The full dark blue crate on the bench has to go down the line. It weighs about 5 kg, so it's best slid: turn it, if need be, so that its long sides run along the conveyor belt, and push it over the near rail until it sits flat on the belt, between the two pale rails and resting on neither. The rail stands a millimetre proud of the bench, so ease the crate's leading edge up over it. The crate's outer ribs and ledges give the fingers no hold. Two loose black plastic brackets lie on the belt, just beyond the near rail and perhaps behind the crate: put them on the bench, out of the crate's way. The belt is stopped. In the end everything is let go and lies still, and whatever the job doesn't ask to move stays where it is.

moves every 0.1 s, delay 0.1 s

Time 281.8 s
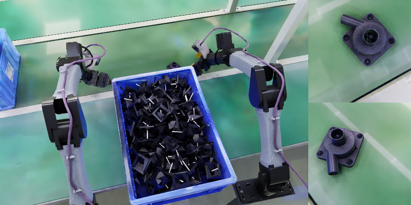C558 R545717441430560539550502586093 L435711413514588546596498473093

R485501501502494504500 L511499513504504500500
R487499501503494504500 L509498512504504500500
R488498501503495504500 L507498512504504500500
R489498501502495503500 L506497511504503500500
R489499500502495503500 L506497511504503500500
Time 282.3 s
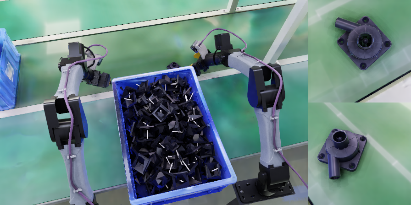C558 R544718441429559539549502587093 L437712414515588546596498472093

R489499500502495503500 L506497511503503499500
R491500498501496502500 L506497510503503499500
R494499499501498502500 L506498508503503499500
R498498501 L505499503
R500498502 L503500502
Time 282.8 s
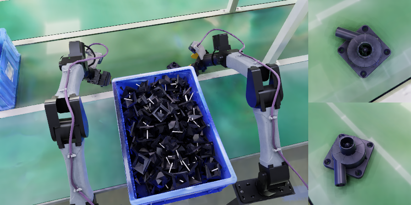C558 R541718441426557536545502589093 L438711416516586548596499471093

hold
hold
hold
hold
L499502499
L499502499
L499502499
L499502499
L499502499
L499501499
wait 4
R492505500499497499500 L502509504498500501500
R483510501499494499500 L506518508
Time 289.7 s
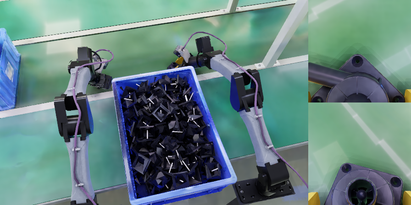C558 R525728443423558527536505593061 L439727421515589543596498471069

R529442521514509507490 L464437503517493502490
R534442517514510508490 L460442497516492502490
R538442516515512508490 L453444494517491502490
R531442519516510507490 L459445502518492503490
R530444517517510506490 L460446503518493503490
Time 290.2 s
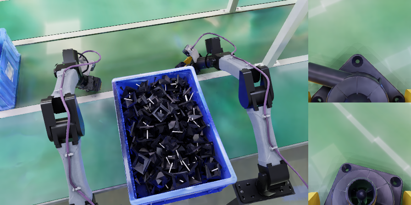C558 R536725442425557533545507589061 L426721413511589544598498481069

R531446514517510505490 L461448502518493503490
R536450508515512505490 L459450495517492503490
R531450513516511504490 L463450500517494503490
R533450513516512504490 L461449500517493504490
R533451509516512503490 L461449500517494504490
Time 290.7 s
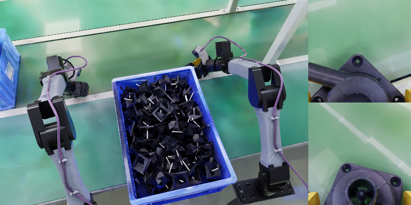C558 R545724439427555540552507585061 L414720405506589545600498490069

R536453503515512503490 L459452493516493504490
R531452508516511503490 L464452498516495504490
R531452508516511502490 L462453497516495505490
R531455504516512502490 L462454497516495505490
R534457497514512501490 L459456492516495505490
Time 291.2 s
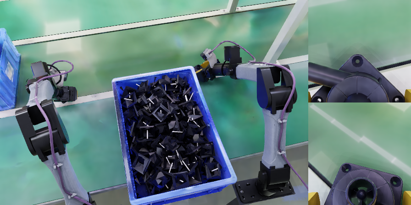C558 R554723433431555547560507580061 L402719396502589546600498500069

R529457503514511501490 L464455497516496506490
R529456504515511501490 L462456496515496506490
R530458501515511501490 L462456495515496507490
R533462493513512500490 L459458490514495507490
R529461500514511500490 L464458494514496507490
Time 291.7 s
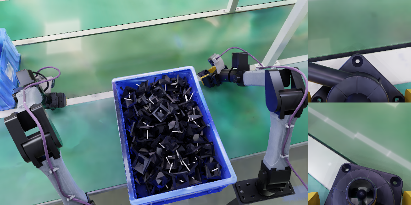C558 R561722425436556552566507575061 L391720388498589545600498509069

R528462499514511500490 L462460493514496507490
R527464496514511500490 L463462492513496507490
R530468489512511499490 L460465487512495507490
R526467497512510500490 L464463492512496507490
R526468498513510499490 L463466491512496507490
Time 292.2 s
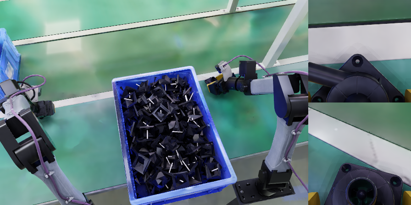C558 R568723415441559556572507569061 L380721378495590544598497518069

R525472495512510499490 L463469491511496507490
R527477487511511499490 L461473486510495507490
R524475495512510499490 L464472490510496507490
R521477500512509499490 L469478493510497507490
R519479504513508499490 L474481497509498507490
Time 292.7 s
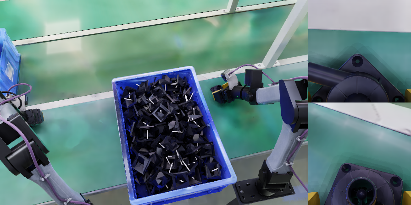C558 R573725406446561557576508564061 L371723369492591542596496526069

R518481503512508499490 L476485498509499507490
R517480505512507499490 L476484501509499507490
R516483506510507499490 L478487503509500507490
R515485507509507499490 L481488506509500506490
R515487507508506499490 L484491507508501506490
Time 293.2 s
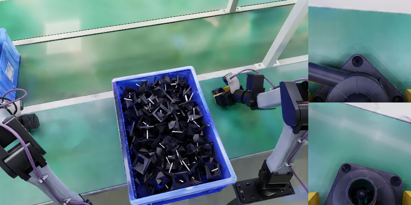C558 R575727403447560560578506562061 L367726364490591541595497530069

R515489506508506499490 L485492508508501505490
R515491505507506499490 L485494507508501505490
R515492505506506499490 L485494507507500505490
R514494505506506499490 L486496506507500504490
R514496505505506499490 L487498505506500504490
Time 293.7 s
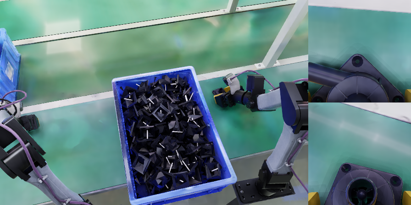C558 R575727403448559561578505562061 L366727364490590542595497530069

R514495506505506499490 L487498505506500504490
R514495506505506499490 L488497504505500504490
R514495506505506499523 L489497504505500503522
R514495506505506499523 L489497503504500503522
R514495506505506499520 L489497503504500503519
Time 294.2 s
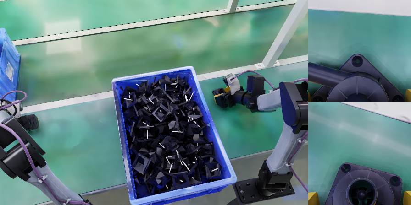C558 R575727403448559562578504562062 L365727364489589543595497530070

R511495505504505499500 L489497502504500503500
R507495504503504500500 L490497502504500503500
R503495504 L493497502503500502500
R502495503 L496497503
R501495503 L499497503
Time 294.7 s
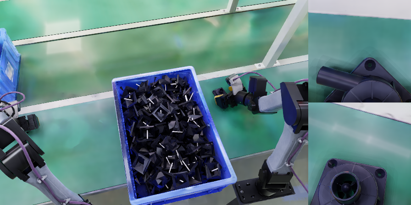C558 R579727404452558566581502558082 L363727365487588546595499530089

R500495502 L500497503
R499495502 L500497503
R498495502 L500497502
R498495501 L500497502
R498496501 L500497502
R499496501 L500497502
R498496501 L499497502
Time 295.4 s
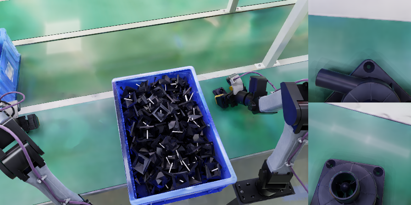C558 R579727404452557567582502557082 L363727365487588546595498530089

R499497501 L499498501
R499497500 L499498501
R499497500 L499498501
R499497500 L499498501
R499497500 L499498501
R499498500 L499498501
L499498501
L499498501
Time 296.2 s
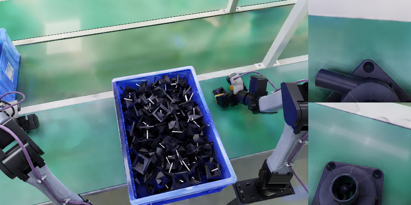C558 R579726404452557567582501557082 L363727365487588546595498530089

L499498501
L499498501
L499498501
L499498501
L499498501
L499498501
L499498501
L499498501
R499492498 L502486499
R499484496 L505475497
R498470492499500500500 L518457496
R498464487497501499500 L531441496
R496464481495503499500 L545432498500500501500
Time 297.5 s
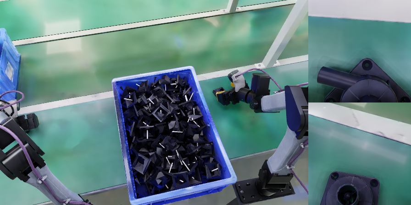C558 R579718404452554570582499557082 L364723365487588546596498529089

R495467479492505499500 L558435502
R494477478490506498493 L560455500498499498491
R496485480489508498493 L556476493495497496491
R498487483490509498495 L550489488493496495495
R501493490491508498500 L534498484492495496500
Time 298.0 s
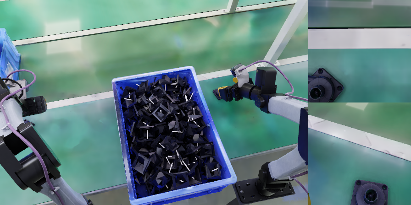C558 R576702397453554570583499556076 L382700371487584553597500523081

R500490491493508498492 L535494487494495497490
R499486491493509497492 L537490489495495498490
R495479489494510497495 L545486491495495499494
R498480494496509498500 L535488490496496499500
R499482493496510498492 L534489489496495499490
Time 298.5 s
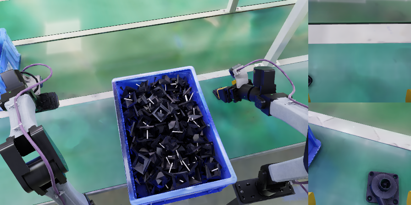C558 R572697391457558569585501553068 L396696373490586551598499522071

R499485491495511497492 L534492488495494499490
R495482487495511497495 L540491489495494499495
R499482493497509497500 L533493489495496499500
R500482493497511497492 L532492489496495500490
R499485490495512497492 L531492489496494500490
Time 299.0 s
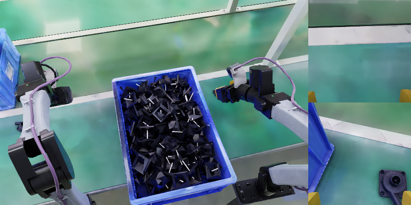C558 R568691386460560569587501549060 L409691375492586551598498520062

R494483486495511497495 L537488491496494501495
R499484491497510498500 L530488491497496501500
R500484491497512497500 L529486492498495501500
R498486489496512497500 L527482493499494502500
R493483485496512497500 L534478496500494502500
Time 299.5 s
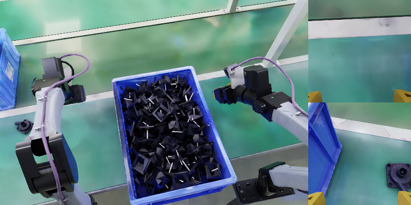C558 R564687381465563569590502543053 L423691376493588547598497519052

R499484491498512497500 L527479496501495502500
R500486490498513497500 L526479495501495502500
R499488488498514496500 L525480495500494503500
R494485484497513496500 L531479497500494503500
R500485491499512497500 L525483496500495502500
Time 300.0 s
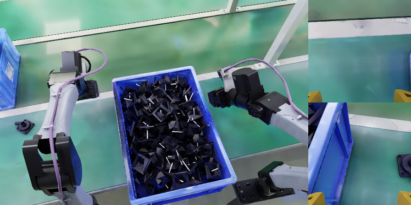C558 R557683374470566568592502539053 L437686379494588548598498518052

R501486491499513497500 L524488495499494502500
R500490489499514497500 L524493495497494502500
R494489485498513497500 L528492497497494503500
R498490491499512497500 L524496498497495503500
R502493494499513496500 L518501496496494503500
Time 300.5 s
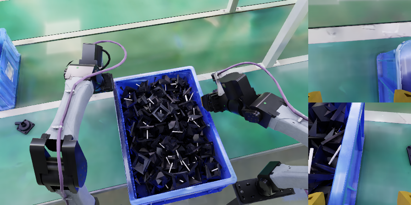C558 R552680368473568568594503534053 L450680381495586550599497516052

R503497495499512495500 L511502495496494503500
R501499495499511494500 L510501496496494504500
R502498497499510495500 L511500496497495503500
R504497501500510495500 L505501495497495504500
R505497501501509495500 L502502494497495504500
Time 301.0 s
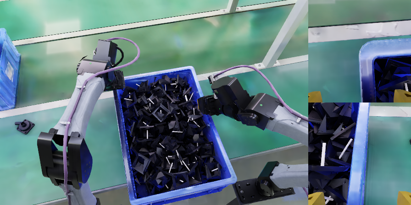C558 R548679363477569568596504528053 L460679383495587550599497515052

R504497501501508495500 L501502494497495504500
R503497501501507495500 L502501495497495504500
R503497502501507495500 L503501495497495503500
R504497502501507495500 L501502495497495504500
R504497502501507495500 L500503495497495504500
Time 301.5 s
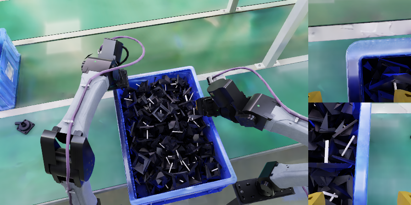C558 R547679362479570568597504525053 L464678383495587549599497516052

R504496502501507495500 L500503495497496504500
R504496503501506495500 L498503494498496504500
R506496504502506495500 L496502494498496504500
R507497505502505494500 L494502494498495504500
R506497505502505494500 L494502494498495504500
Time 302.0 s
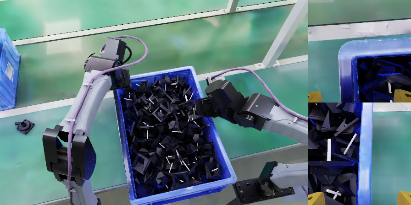C558 R546679361480570568597504524053 L465678383495587549599497516052

R506497504502505494500 L494503494498496504500
R505497504502504496500 L495502494498496504500
R505498503501503497500 L495502494498497503500
R504499502501502498500 L496502495498497502500
R502500501 L497501497
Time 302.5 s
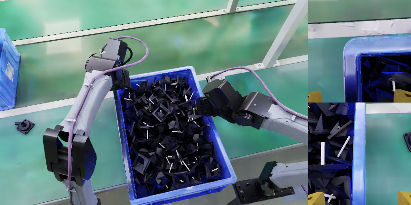C558 R547678362486570570598500520053 L464678382492588548598500518052

hold
hold
hold
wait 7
R498509499499500500493 L501509500500501500494
R497517498499500500493 L500517499500501500494
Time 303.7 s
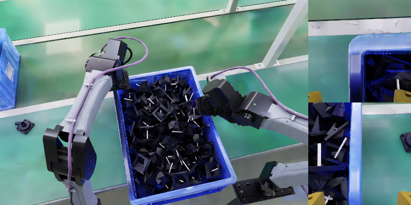C558 R548678362487570570598499519051 L463679382490588547598501520051

R496526499 L500527500
R496532499 L500530500
R496526501 L500521503503501499500
R495520502 L501514506505501499500
R495515504502500503500 L500510507506501498500
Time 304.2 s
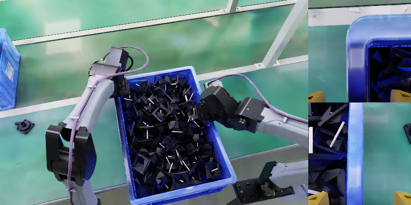C558 R548687362488572569598497519047 L463689380489590542598503520047

R496515503502500502500 L500509506505501498500
R497514503 L500507505505501499500
R497513503 L499505505505501499500
R498512503 L499507504504501499500
R499512502 L499506503504501499500
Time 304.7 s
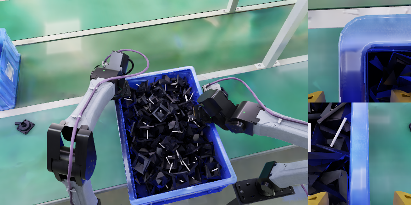C558 R547691362487571569598499519047 L463693381489589544598502520047

R499511502 L498505503503501499500
R500510502 L498507502
R500509502 L498507500
R501508501 L498507500
R501507501500500500460 L497507499501501500460
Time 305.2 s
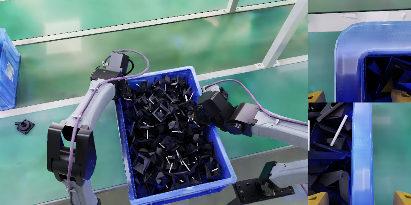C558 R546693363487570570598499519047 L464693383490588546598501520047

R501506501500500500460 L497507498501501500460
R501506501500500500474 L497507497500500500473
R498506500500498501488 L499507497500501499488
R498506500500498501488 L499507497500501499488
R498506499500499501488 L499507497500501500488
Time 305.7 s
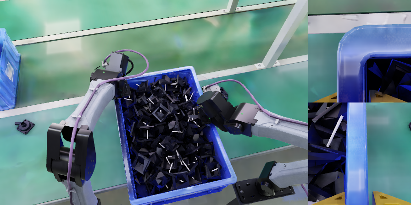C558 R547693363488570570598498518013 L463693383490588547598501520013

R498506499 L499508497
R498506500 L499507497
R498506500 L499507497
R498506500 L499507497
R498506500 L499507497
R498506500 L499507497
R498506500 L499507497
R498506499 L499507497
R498495502502500502490 L500490503504500499490
R499484504504501503490 L501473509508500498490
R498478506505502505490 L501463512511500498490
R496472508507502507490 L502454515514500498490
R496472508507502506490 L502454515514500498490
R497472508507502506490 L501454515514500498490
R496472508507502506490 L501454515514500498490
R496472508507502506490 L502455515514500498490
R496472508507502507490 L501454515514500498490
R496472509507502507490 L501454516515500498490
R496472509507502507490 L502454516515500498490
R495472509508502507490 L501455516515499498490
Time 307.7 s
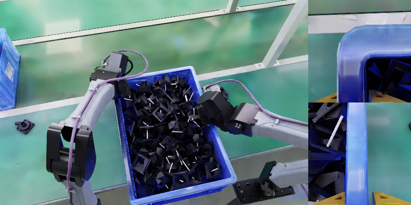C558 R547693363488570570598499518013 L463693383490588547598500520013

R494472509508502507490 L501456516515499498490
R494473509508502507490 L501457517516499498490
R495473511509502507490 L501457518516499499490
R494473511509502507490 L501459518516499499490
R494473512510502507490 L501460518516499499490
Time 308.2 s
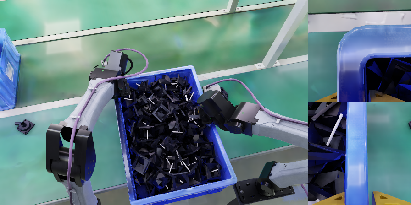C558 R547692362488571569598499518013 L463691382491588546598500520013

R494474512510502507490 L500462518516499499490
R494474512510502507490 L500462518516499499490
R494475512510502507490 L500463518516499499490
R494475512510502507490 L500465517515498499490
R494477512509502506490 L500468516515498499490
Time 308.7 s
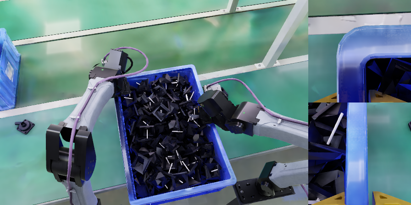C558 R547691362488571570598500518013 L464690383491588547598500519013

R494479511509502506490 L500472515513498499490
R494482511508502505490 L500477514512498498490
R494485510507502505490 L501483514510498498490
R495487510506502505490 L502487514509498498490
R495488510506502505490 L502488514509498498490
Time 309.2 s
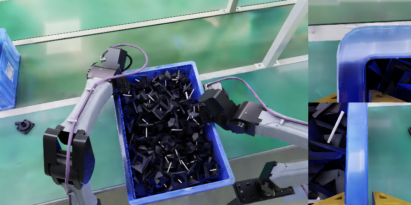C558 R547689363486569571598500519013 L463685383490585551598500519013

R495488510506502505490 L502489514509498498490
R493487512506502505490 L499489514509498498490
R491486514506501505490 L496489514509497498490
R487484518507499506490 L490490514509495498490
R483483522507498506490 L485491514508493499490
R475481529507495507490 L477494514508491499490
R469478534508493507490 L469496513507489500490
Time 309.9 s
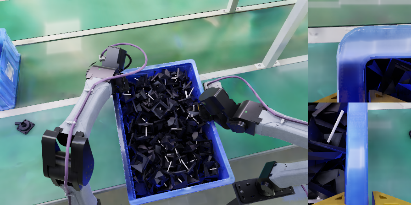C558 R546687364485568571598500520013 L462683383489584553598500520013

R461476539509491508490 L461498511507486500490
R456475540509489509490 L456499508506485500490
R500500500500500500490 L500500500500500500490
R500500500500500500490 L500500500500500500490
R505502497 L510501501
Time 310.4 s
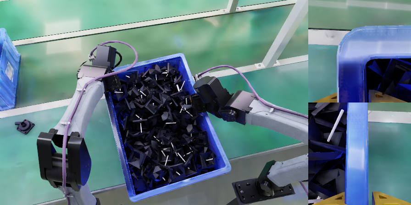C558 R540686371481569570596499527013 L455682384486584553596499528013

R504503499 L512503502
R503503498 L516504503
R503503498 L520504504
R502504499 L524505505
R501505500 L527508506
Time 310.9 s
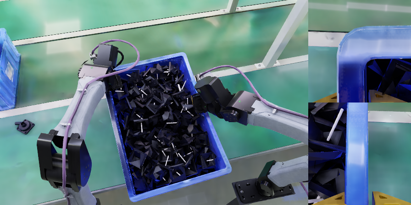C558 R541685370481569570596500526013 L456680384485583554596500527013

R501506500 L525511506
R501507501 L522514507498501497490
R501508501 L520516508498501497490
R500509500 L519517508497502497490
R500509500 L519517509497502497490
R500509500 L524517509497502497490
R500505504501500500490 L517525506494500499490
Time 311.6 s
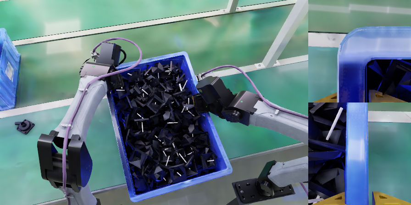C558 R541684369481569570597500526013 L457677383483582554596501528013

R499502507503501500490 L509534503491498500490
R498497511505502501490 L501542499488497502490
R497493515506502501490 L494549495485495503490
R492493519506501501490 L490551495485494503490
R488492522506499501490 L486552495485493503490
R482492526506497502490 L482554495484491502490
R478492530507496502490 L478554495485491502490
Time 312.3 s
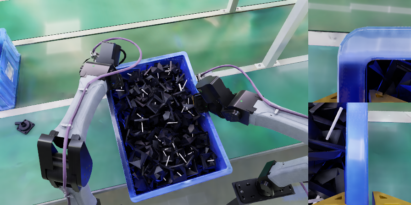C558 R541684370481569570596500526013 L456678383482583553595502530013

R474491533508495503490 L476554494485490502490
R470490535508493504490 L474553494486490503490
R465489538509492505490 L473551494487489502490
R462489539509491506490 L473549494489489501490
R458488539510490506490 L473547494490489501490
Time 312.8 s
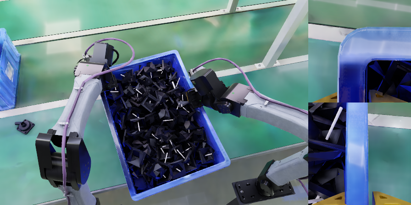C558 R535685375477572566594499533013 L449680382479585549593501537013

R456487539511489507490 L474543495491489501490
R454485539512489508490 L474539496493489500490
R452483539512488509490 L474535497495489500490
R450483539513488510490 L475533496496489500490
R500500500500500500490 L500500500500500500490
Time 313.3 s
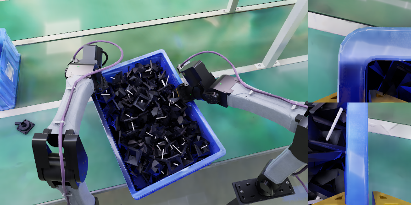C558 R526687381472574561591499542013 L440683380476587543589502546013

R500500500500500500490 L500500500500500500490
R504501498 L510500502
R505500499 L515501503
R504500498 L519501504
R504500498 L524501505
R504501498 L521502505
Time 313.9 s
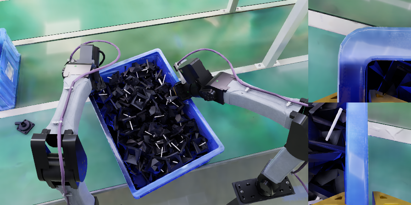C558 R525687383471574560590500544013 L439683380474586543588502548013

R503502499 L519505505
R503503499 L517508506
R502503499 L515509505
R502503499 L514509505
R502504499 L519509507
R502504499 L524509508
R502504499 L523509508
R501504499 L522511508
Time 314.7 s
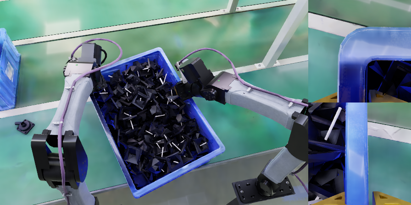C558 R526686382471574561590500543014 L440680380473586544588503548013

R500505499 L521513508498501497490
R500506500 L520514508498501497490
R500506500 L520514508498501497490
R504498503503502499490 L510525502494499499490
R508490507507504499490 L500534496490496502490
R510486509508505499490 L495539493488495503490
R506472513513505503490 L496550488484496501490
R502458518517506506490 L497560482480497500490
R499450520520506508490 L498566479477497499490
R497454519520505508490 L499567481479498498490
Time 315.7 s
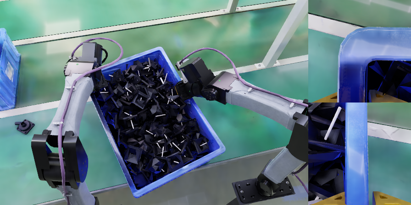C558 R526685382472574561591499542014 L440680380473585544588503548013

R494457519519504508490 L500567483480499497490
R494463518518503507490 L500566486482500496490
R493469517516502506490 L500563488484501495490
R492473516515502505490 L501561490486501495490
R491478515515501504490 L501558491487501495490
